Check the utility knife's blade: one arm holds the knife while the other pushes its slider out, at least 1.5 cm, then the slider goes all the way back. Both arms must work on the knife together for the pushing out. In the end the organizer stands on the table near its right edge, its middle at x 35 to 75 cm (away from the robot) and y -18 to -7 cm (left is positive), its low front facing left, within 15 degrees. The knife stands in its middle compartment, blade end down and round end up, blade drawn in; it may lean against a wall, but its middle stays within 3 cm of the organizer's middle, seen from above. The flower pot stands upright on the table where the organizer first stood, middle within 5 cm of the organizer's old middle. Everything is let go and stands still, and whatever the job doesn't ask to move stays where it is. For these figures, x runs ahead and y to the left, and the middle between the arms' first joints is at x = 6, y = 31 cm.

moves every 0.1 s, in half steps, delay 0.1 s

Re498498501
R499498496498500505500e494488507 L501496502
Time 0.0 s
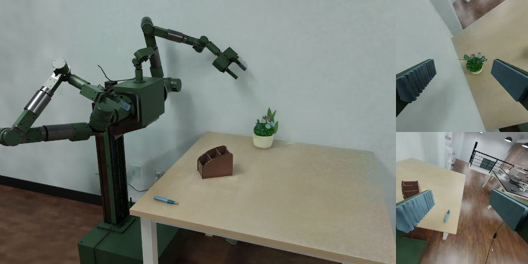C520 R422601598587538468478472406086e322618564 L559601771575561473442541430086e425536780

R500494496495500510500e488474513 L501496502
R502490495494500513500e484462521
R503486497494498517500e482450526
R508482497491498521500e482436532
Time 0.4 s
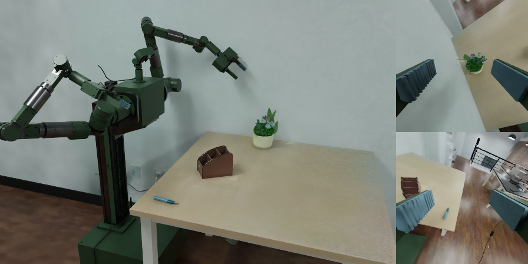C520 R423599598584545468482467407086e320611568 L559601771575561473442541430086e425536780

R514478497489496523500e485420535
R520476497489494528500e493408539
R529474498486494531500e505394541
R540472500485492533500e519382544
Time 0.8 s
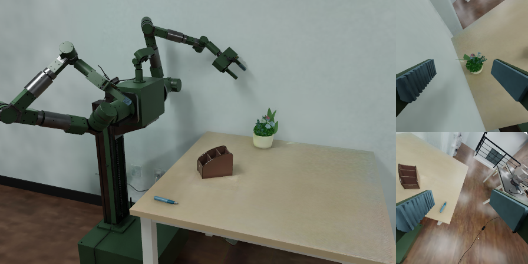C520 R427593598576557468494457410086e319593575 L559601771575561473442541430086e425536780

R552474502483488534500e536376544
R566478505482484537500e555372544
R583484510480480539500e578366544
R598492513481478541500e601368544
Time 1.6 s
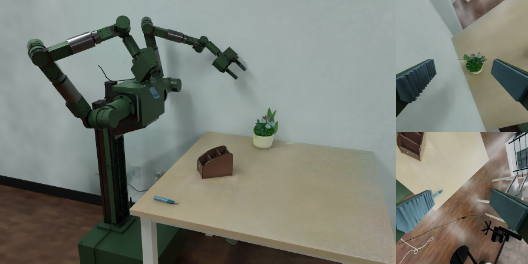C520 R466589606548583471551446432086e358545592 L559601771575561473442541430086e425536780

R638574549487460541500e687446533
R635592559489458540500e696468534
R629608567490456538500e696490534
R620622577494454536500e692512535
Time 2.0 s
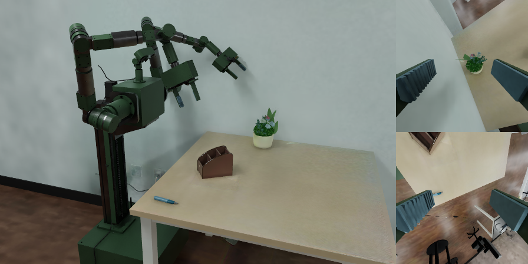C520 R494606618532592477581460458086e396538599 L559601771575561473442541430086e425536780

R606634584498454535500e683532534
R590636586502456529500e666548534
R574636590503458526500e652560536
R559638596505460526500e642570537
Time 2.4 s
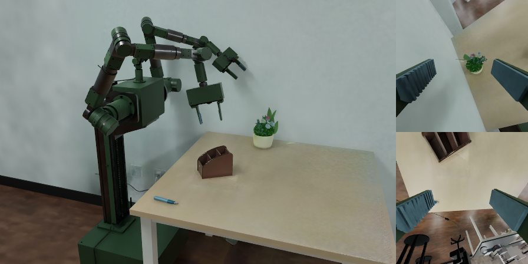C520 R515634637518597486597480488086e431545606 L559601771575561473442541430086e425536780

R544632595506462523500e623574538
R531620589508466521500e605572536
R518604578508472516500e584566531
R510590569507476514500e568562528
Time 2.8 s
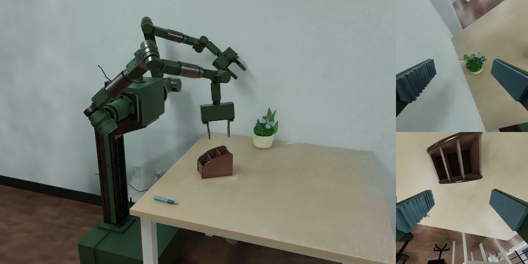C520 R522658656506600496599494512086e453559613 L559601771575561473442541430086e425536780

R504572556506480511500e551550524
R501552542505484509500e537538518
R500530523502490506500e521522511
R500512506e508508505
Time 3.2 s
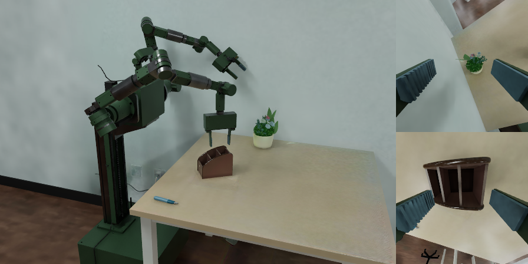C520 R523669665500600501598500522086e462567616 L559601771575561473442541430086e425536780

R499504498
R499502496
hold
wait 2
R499508498500500500460
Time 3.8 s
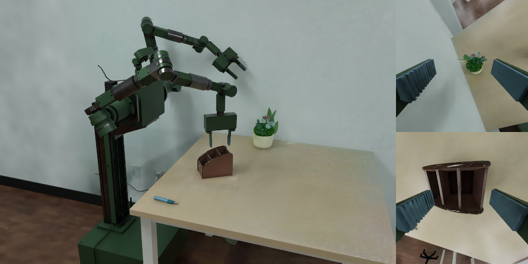C520 R523669665500600501597500523086e463568617 L559601771575561473442541430086e425536780

R497512499500500500460
R497512499500500500468
R499510496500500500486
R499510496500500500493
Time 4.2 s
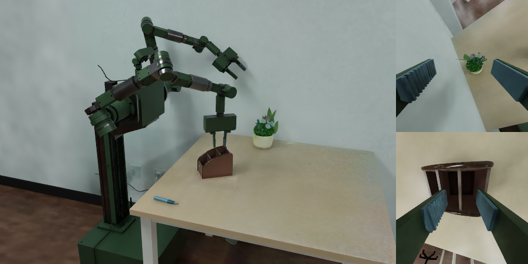C520 R523671666500600501597500523041e463568616 L559601771575561473442541430086e425536780

R499508498
R497508499
R497506499
R499506498
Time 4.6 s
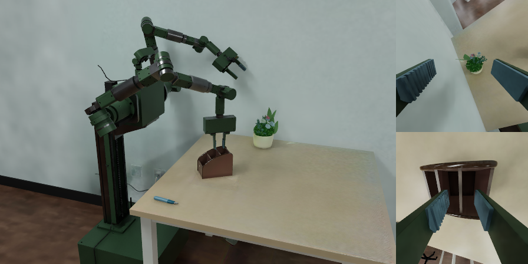C520 R522673666500600501597500523039e464569616 L559601771575561473442541430086e425536780

R499506498
R499506498
R499506498
R499506498
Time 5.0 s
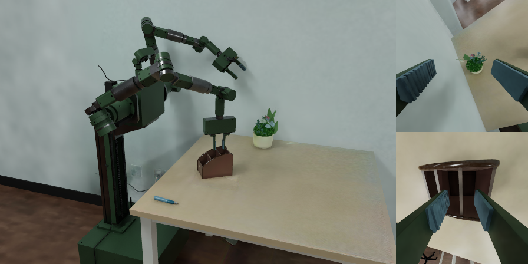C520 R522674665500600501597500523039e464569616 L559601771575561473442541430086e425536780

R499506498
R499506498
R499506498
R499506498
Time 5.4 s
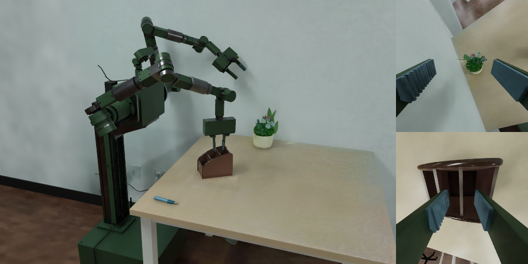C520 R522675665500600501597500523039e464570616 L559601771575561473442541430086e425536780

R499506498
R499504498
hold
hold
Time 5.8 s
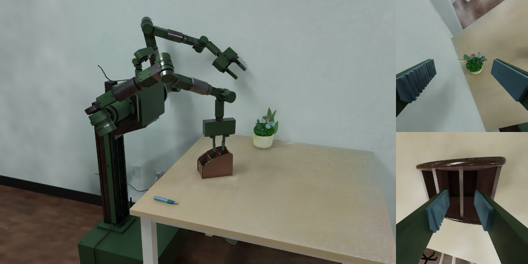C520 R522676665500600501597500523039e465571616 L559601771575561473442541430086e425536780

hold
R499512498
R501524497
R501528497
R501528497
R499524498
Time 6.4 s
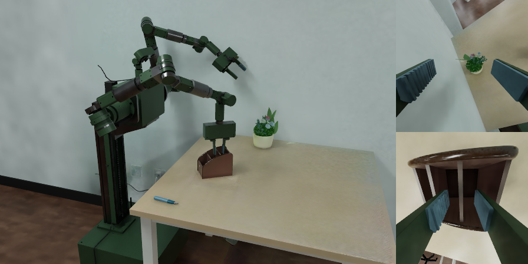C520 R523681664500600501597500523039e466572615 L559601771575561473442541430086e425536780

R499516498500500500491
R500510500500500500491
R500506500500500500466
R500502500500500500469
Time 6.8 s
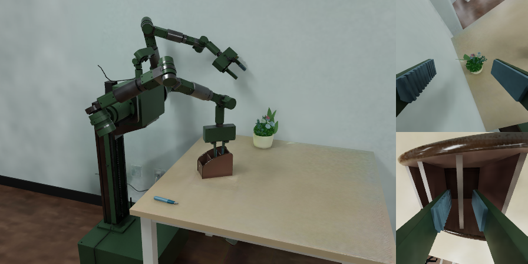C520 R523684664500600501597500523016e467574615 L559601771575561473442541430086e425536780

R500500500500500500485
hold
R500500500500500500495
R500500500500500500495
R500488500
R500476500
R500472500
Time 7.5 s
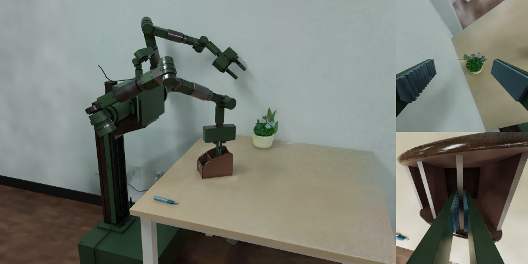C520 R522682664500600500597500523006e466573615 L559601771575561473442541430086e425536780

R500472500
R500470500
R500470500
R500470500
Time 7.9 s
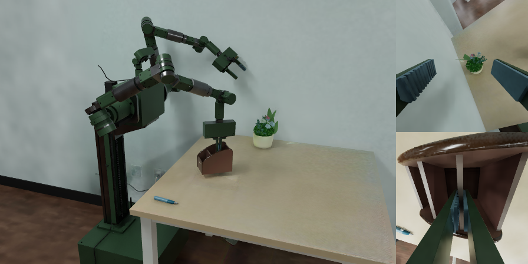C520 R522677664500600500597500523006e465570615 L559601771575561473442541430086e425536780

R500482500
R503494501
R500500500
hold
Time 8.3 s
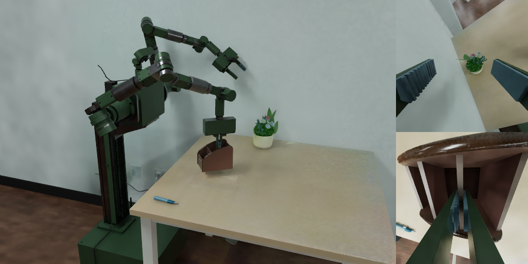C520 R522674664500600500597500523006e463569615 L559601771575561473442541430086e425536780

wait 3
R500500496500504500495e500498500
R503498480498512501495e495498493
R506498459497524499495e491496482
R509496439499536498495e486494469
R509496422499544498495e482492462
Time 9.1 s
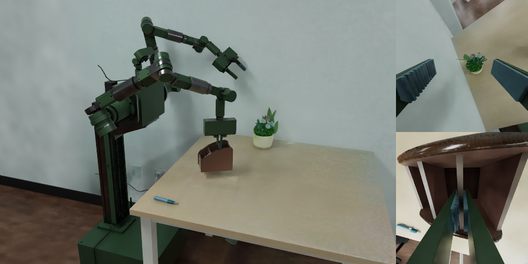C520 R523674657500600500600500507006e462568611 L559601771575561473442541430086e425536780

R508496407499554498495e478492457
R506494395499560498495e473492450
R502494384499566498495e469492445
R494498379499570498495e465492445
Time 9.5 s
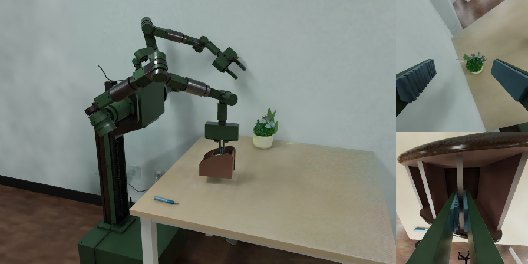C520 R524673635501600499593499463006e456567602 L559601771575561473442541430086e425536780

R489498372501574497495e461492442
R483500372502576499495e458494443
R474502373502576499495e458496443
R469504377502574499495e454498445
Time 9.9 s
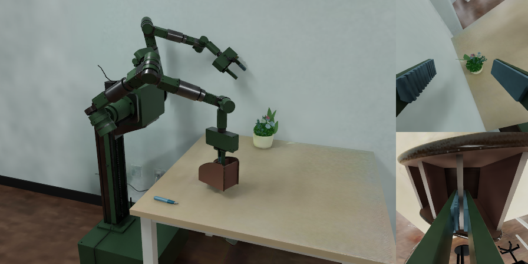C520 R521673609501600499558499419006e448566590 L559601771575561473442541430086e425536780

R465504383502572499495e455500448
R462506392502568499495e457500452
R460508404502562499495e459502458
R460508415503556501495e463502463
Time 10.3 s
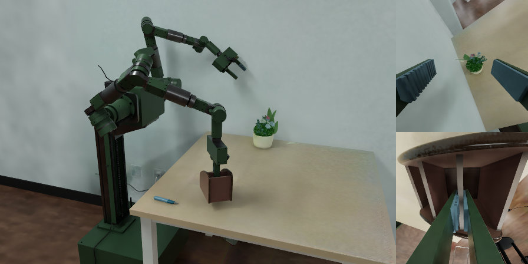C520 R513675586500600500511500401006e439566580 L559601771575561473442541430086e425536780

R463508428501550502495e467504469
R468508443500540500495e474502476
R477506460500528500495e479502482
R487502477502516499495e488502490
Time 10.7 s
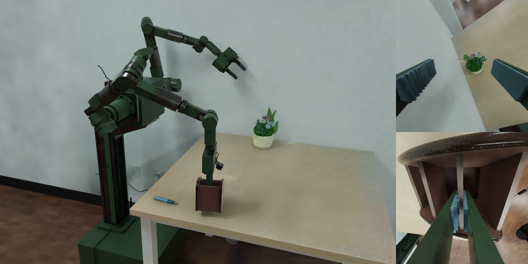C520 R506676574500600500480500402006e434566575 L559601771575561473442541430086e425536780

R495500491e497500497
hold
hold
hold
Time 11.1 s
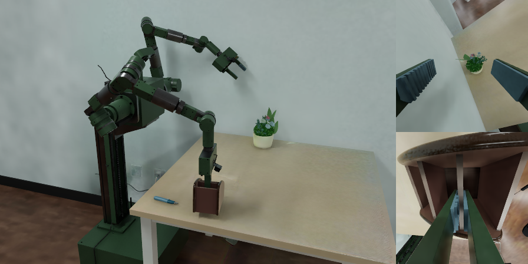C520 R506676573500600501478501403006e432566574 L559601771575561473442541430086e425536780

hold
R500508500
R500514500
R500514500
R500512500
R500512500
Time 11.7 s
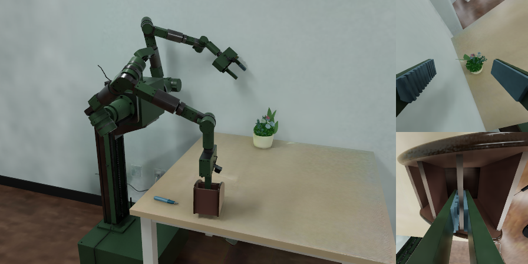C520 R506679573500600501478501402006e433567574 L559601771575561473442541430086e425536780

R500510500
R500510500
R500508500
R500508500
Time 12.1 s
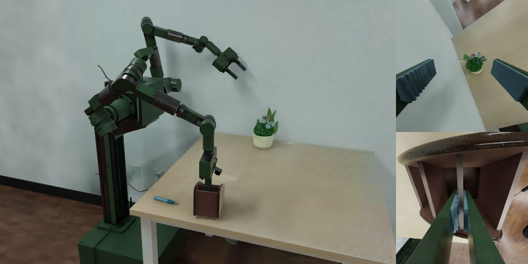C520 R506681573500600501478501402006e434568574 L559601771575561473442541430086e425536780

R500508500
R499506498
R500506500
R498506501
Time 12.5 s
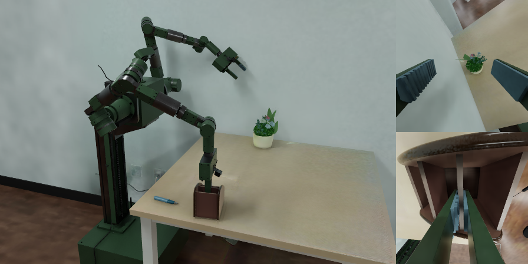C520 R506682573500600501478501402006e434568573 L559601771575561473442541430086e425536780

R498504501
R500504500
R500506500
R500506500
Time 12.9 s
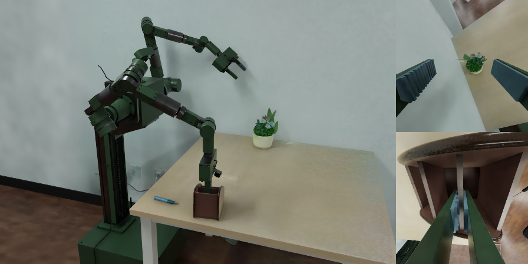C520 R506683573500600501478501402006e434569573 L559601771575561473442541430086e425536780

R500506500
R499506498
R499506498
hold
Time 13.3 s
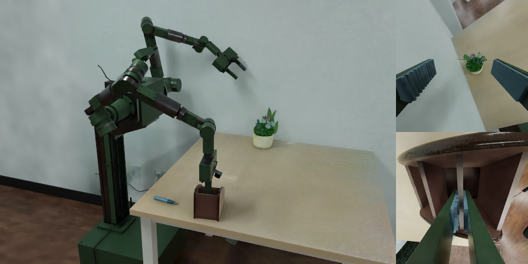C520 R506683573501600501478501402006e435569573 L559601771575561473442541430086e425536780

hold
hold
hold
R500502500500500500531
R500500500500500500531
